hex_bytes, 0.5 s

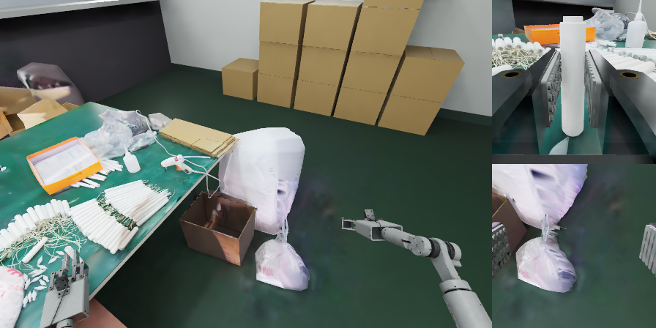R 411 730 555, -4 67 74, 100 2 3, 81. L -550 697 386, -42 -2 91, 91 0 42, 16. Base. Camera 755, 0 63 77, 100 0 0

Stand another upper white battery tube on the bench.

8008008008008008000007EA8067E17FB7FE7FC9D1800800800
